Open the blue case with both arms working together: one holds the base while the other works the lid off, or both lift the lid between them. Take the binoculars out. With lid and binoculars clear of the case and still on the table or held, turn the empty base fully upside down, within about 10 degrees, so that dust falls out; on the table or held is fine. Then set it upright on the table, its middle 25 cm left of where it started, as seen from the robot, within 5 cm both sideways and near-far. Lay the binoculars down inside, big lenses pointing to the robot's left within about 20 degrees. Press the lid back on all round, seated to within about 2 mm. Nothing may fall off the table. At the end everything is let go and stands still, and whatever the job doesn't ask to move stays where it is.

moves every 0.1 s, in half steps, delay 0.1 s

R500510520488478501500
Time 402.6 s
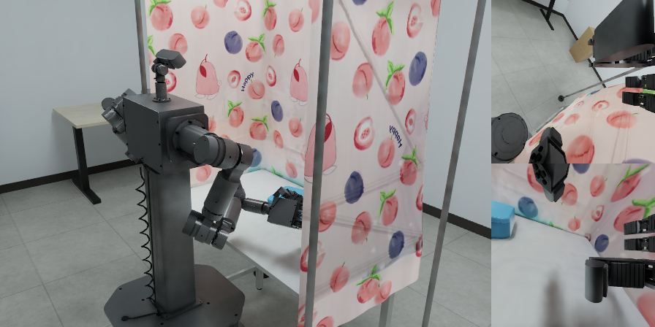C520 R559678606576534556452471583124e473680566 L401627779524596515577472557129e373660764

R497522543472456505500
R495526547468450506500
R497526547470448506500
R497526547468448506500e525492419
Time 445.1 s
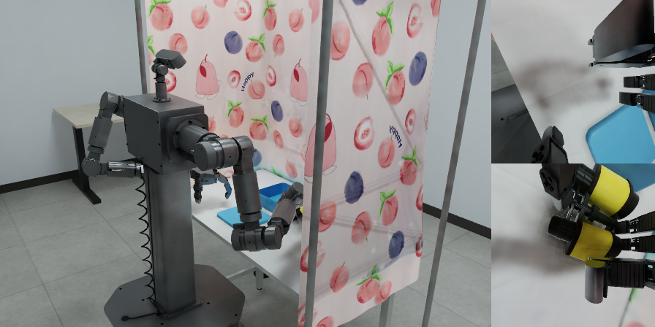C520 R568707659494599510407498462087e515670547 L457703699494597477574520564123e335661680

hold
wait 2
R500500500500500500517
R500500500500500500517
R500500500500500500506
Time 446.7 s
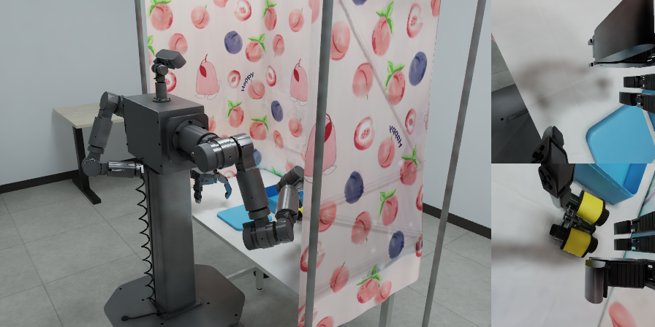C520 R565690660494599509408498461093e524665547 L457703699494597477574520564123e335661680

R424500559504484496500e498510534
R421508564502484496493
R423508563504484498495
R419510566504482498496
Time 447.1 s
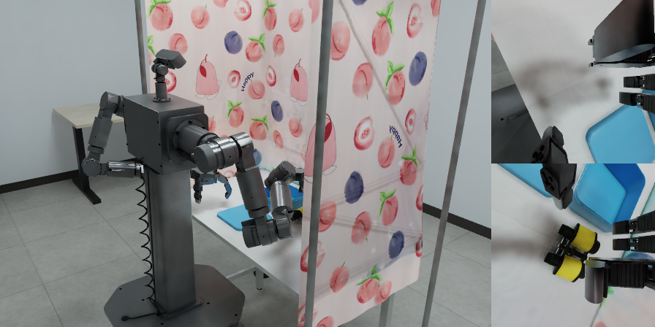C520 R549688672495599511413501451086e523667555 L457703699494597477574520564123e335661680

R419508566504482496495
R421508564504482498496
R421510566504482498495
R417510566504484498495e456518552
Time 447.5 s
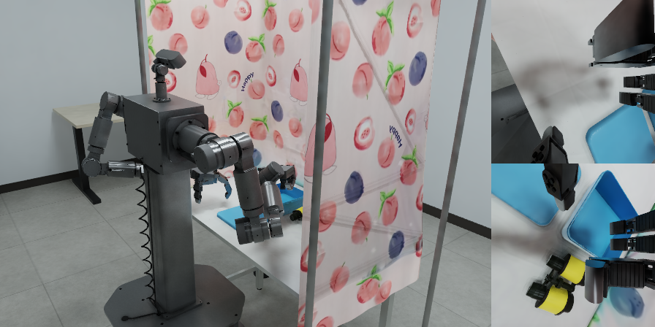C520 R532691686496599513420504440075e517671565 L457703699494597477574520564123e335661680

R417508566504484496500e452516552
R452502540502490500500
R489502509
hold
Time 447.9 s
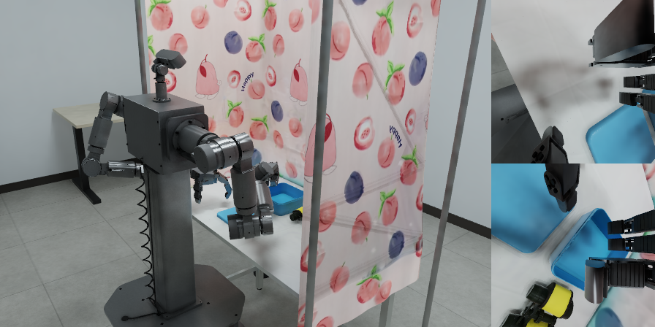C520 R518692697496599514427507432069e511673573 L457703699494597477574520564123e335661680

hold
hold
hold
R512528501500496500481
R522558499500490500481
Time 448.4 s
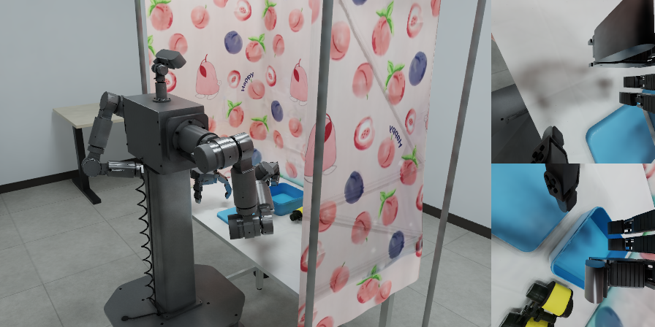C520 R519693697496599514427507432057e511673573 L457703699494597477574520564123e335661680

R520564498500492498496
R510552501500496498494
R506548499
R500542500
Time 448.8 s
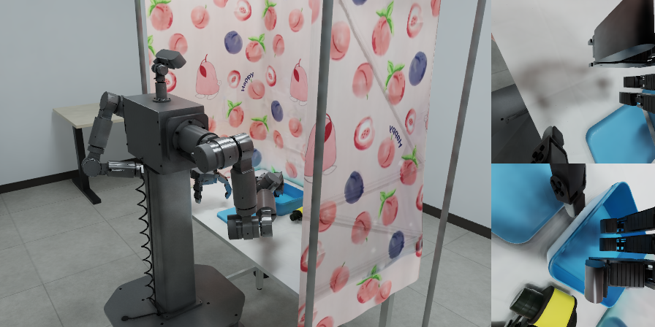C520 R524705696497599513430507429038e510673571 L457703699494597477574520564123e335661680

R498524500500500500484
R500506500500500500485
hold
hold
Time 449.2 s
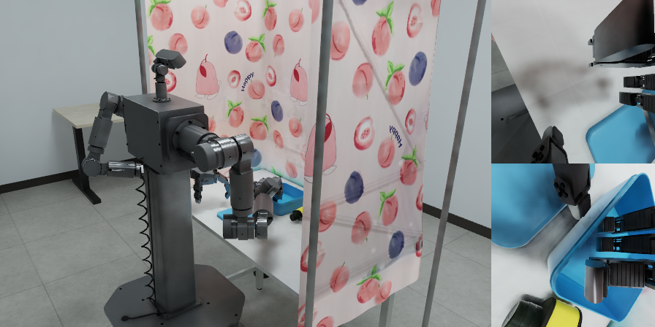C520 R523710696497599513430507429023e507675571 L457703699494597477574520564123e335661680

hold
hold
hold
R500500500500500500488
R500500500500500500488
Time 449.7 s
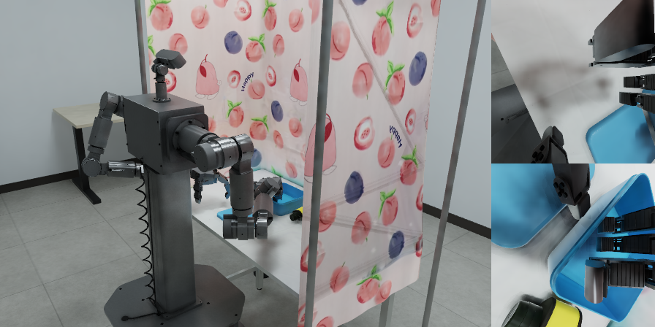C520 R523710696497599513430507429018e507675571 L457703699494597477574520564123e335661680

hold
hold
hold
hold
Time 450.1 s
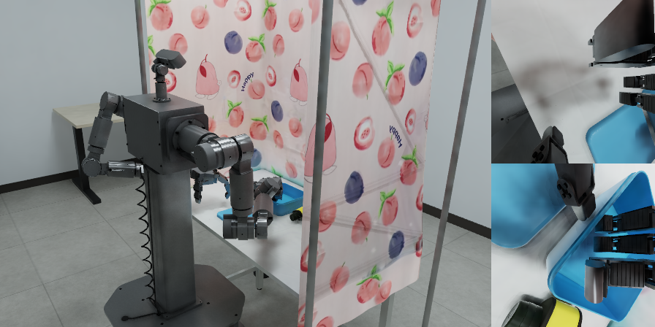C520 R523710696497599513430507429010e507675571 L457703699494597477574520564123e335661680

R500500500500500500488
R500500500500500500488
hold
hold
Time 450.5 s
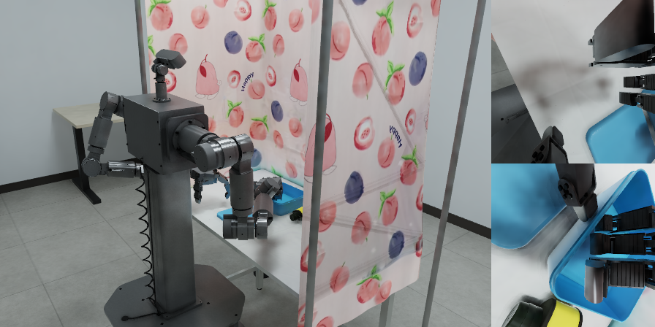C520 R523710696496599513430507429000e507675571 L457703699494597477574520564123e335661680

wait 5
R502480502
R504460504
R509436507500502500500
R511418507500506500500
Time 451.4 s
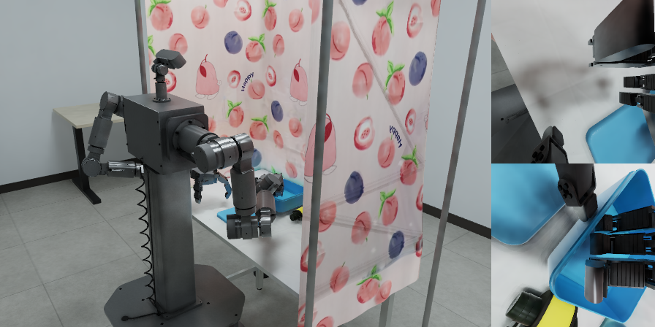C520 R524704697496599513430507429000e511673572 L457703699494597477574520564123e335661680

R513402509502508500500
R511394509502510500500
R502392504505514509500
R498400498506516519500
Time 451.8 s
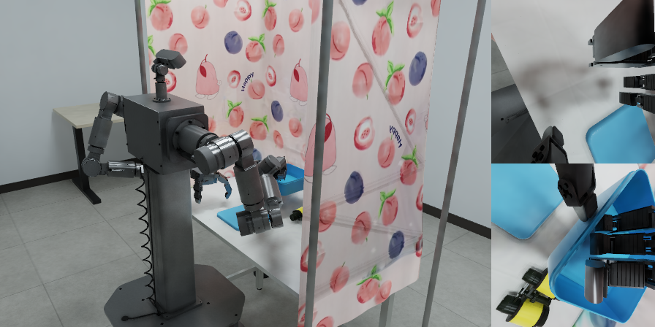C520 R526683698496599515425507435000e519668576 L457703699494597477574520564123e335661680

R487420495511516527500
R479446492516514530500e445526511
R471458489521516540500e422536503
R462456488526518551500
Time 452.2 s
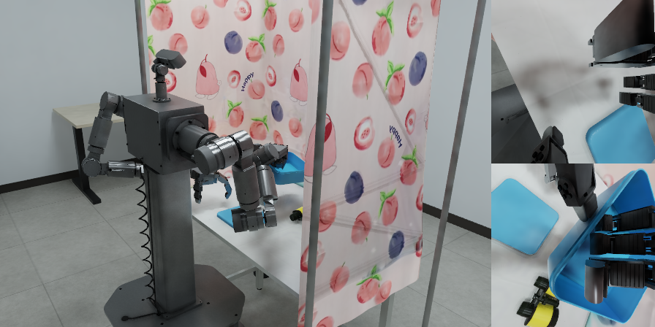C520 R523668697478594525418496443000e512670580 L457703699494597477574520564123e335661680

R459450495529516557500
R460444501531512561500
R461436511536506562500
R462434519538502562500
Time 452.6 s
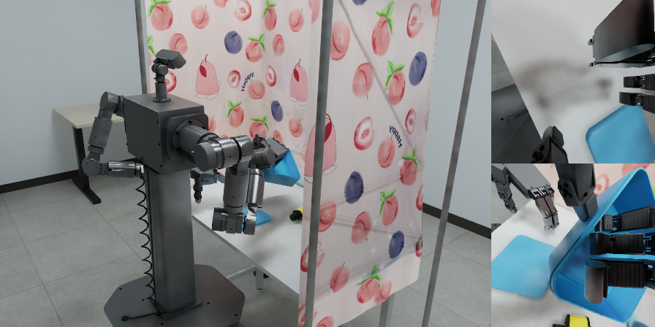C520 R514656696446569548419472448000e495675581 L457703699494597477574520564123e335661680

R468432520540500562500
R476430515540500562500
R487428508538500562500e472500505
R496426502537500560500e484500502
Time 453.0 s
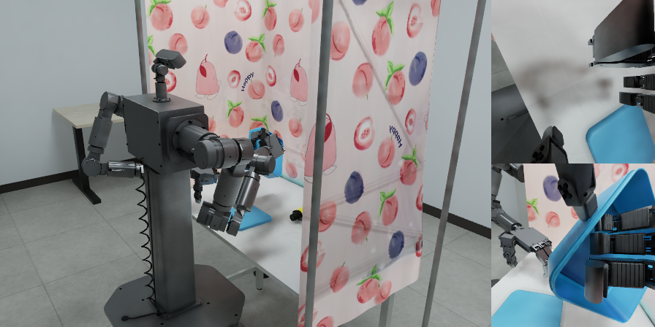C520 R508641700424520562437454437000e483676584 L457703699494597477574520564123e335661680

R506432497535500554500
R509434495535500556500
R517456494531504557500
R527474491525506555500e466496502
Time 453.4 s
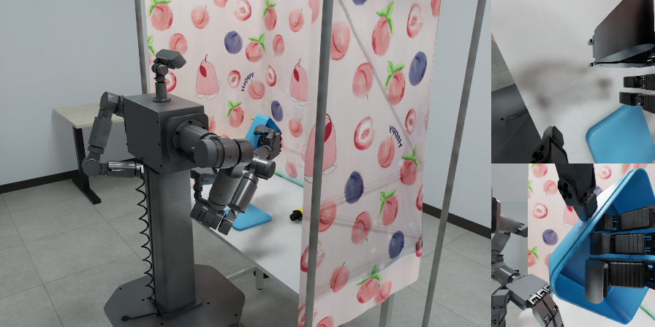C520 R510627699427470561458450424000e477675585 L457703699494597477574520564123e335661680

R537496488521506556500e477500495
R545514489516508554500
R549522488517510558500
R551524486517510560500e468492504
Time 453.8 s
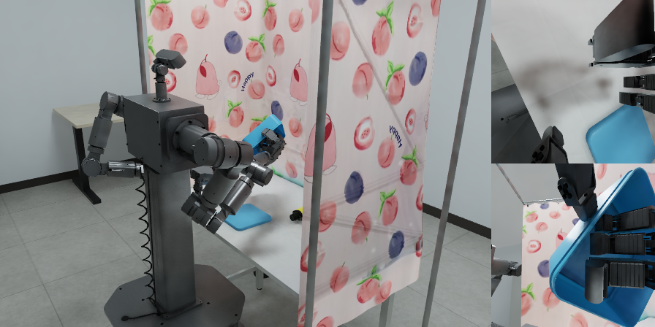C520 R519626697451433556477448418000e468674586 L457703699494597477574520564123e335661680

R550518482517508556500e486496500
R548514480518508550500
R546480464533508542500
R543450451542510531500e503506488
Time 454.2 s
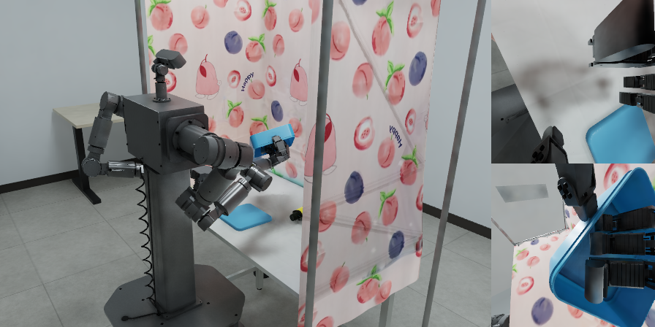C520 R530629692488412546491455411000e462672587 L457703699494597477574520564123e335661680

R542432443549512524500e512510484
R535426441550512516500
R535424439550510516500
R539422439552510518500
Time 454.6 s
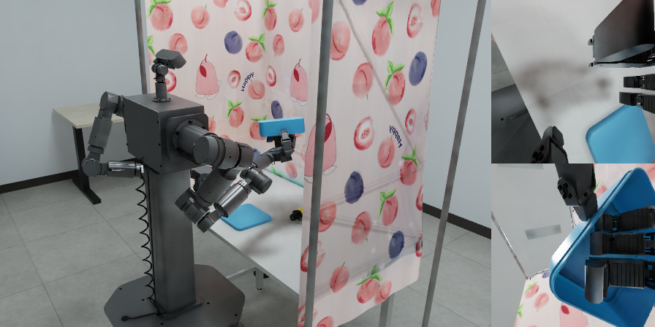C520 R539615679508401510489489401000e462672586 L457703699494597477574520564123e335661680

R522456467529506509500
R505488491506502501500
hold
hold
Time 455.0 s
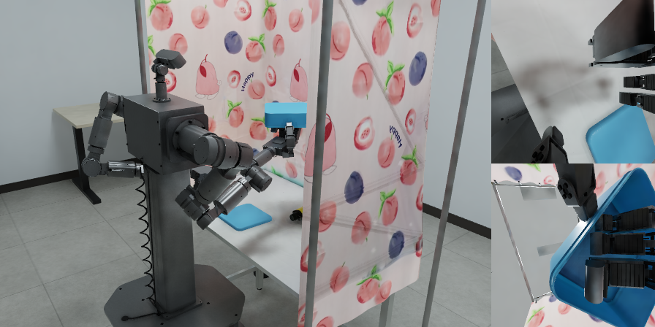C520 R543607673514401492486506401000e462671588 L457703699494597477574520564123e335661680

hold
hold
R472512521481500476500
R445524543462500450500
R435532550455498443500
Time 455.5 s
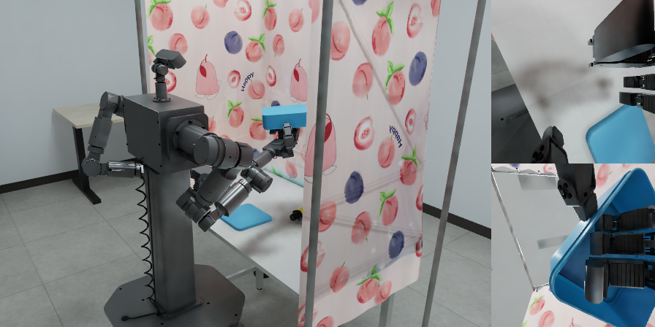C520 R539609676502400502486498401000e465673586 L457703699494597477574520564123e335661680

R435532550453498443500
R437530548455498443500e582518464
R437528550455498443500e591512473
R439532549453500441500
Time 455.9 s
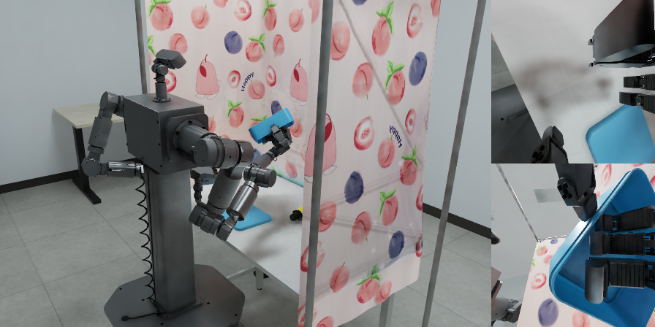C520 R525616687460415535480471406000e479677578 L457703699494597477574520564123e335661680

R437532548455498443500
R450538540457498445500
R460544533457500443500
R476558519459500442500
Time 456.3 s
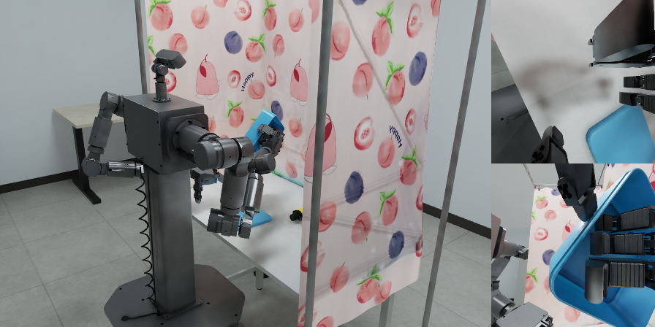C520 R512623697430457557464453420000e495676578 L457703699494597477574520564123e335661680

R489568509461500440500
R496574502460500438500
R498574500463500440500
R504572502464498438500e534484502
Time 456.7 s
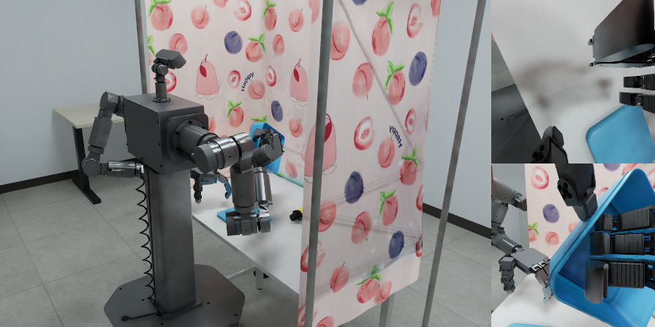C520 R509638699422510562441452435000e510672577 L457703699494597477574520564123e335661680

R510568503466498438500e523486507
R520556502472494437500
R530548502474490435500
R536544502476488432500e542472501
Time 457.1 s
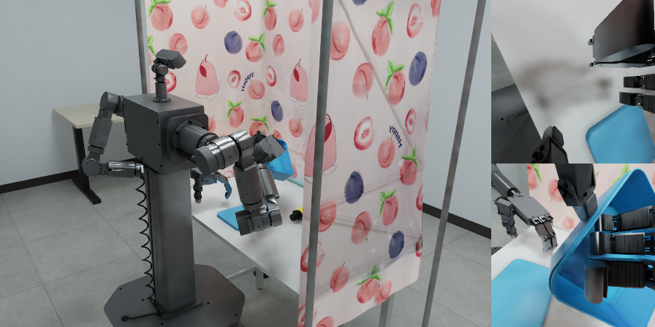C520 R511652700438559551424471441000e519667578 L457703699494597477574520564123e335661680

R536540502476488434500e528478501
R535542504476488436500
R539540503478486434500
R532534502481488444500e518484502
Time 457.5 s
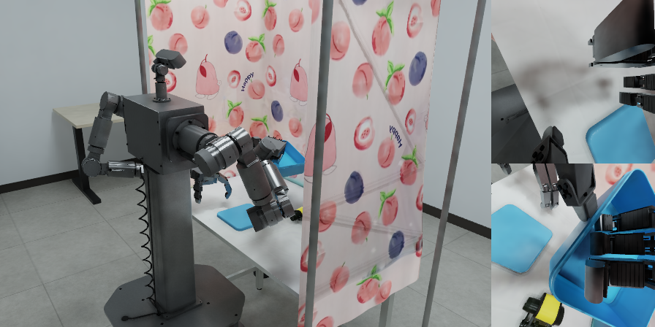C520 R519662701473591533422500437000e528661578 L457703699494597477574520564123e335661680

R529532503484490454500e500500502
R516544500488490465500
R514554498488492467500
R505568495493492479500
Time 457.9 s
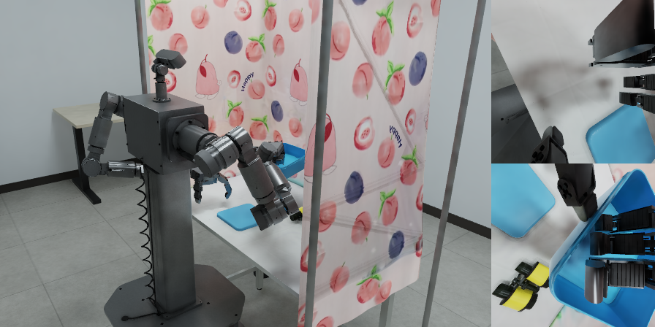C520 R525671701504598521430518431000e530659578 L457703699494597477574520564123e335661680

R497580494497492492500e448552470
R491578491498494498500e436556471
R485570490499496506500
R482564486497498508500
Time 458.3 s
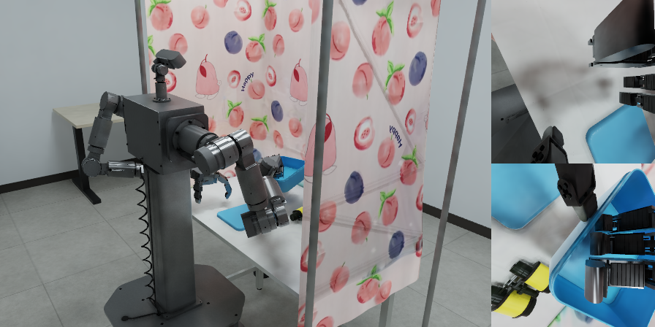C520 R524687699510598518435520426000e522667573 L457703699494597477574520564123e335661680

R484558486497500508500
R482554488497500510500
R482552488497500510500
R489544489497500508500e465518492
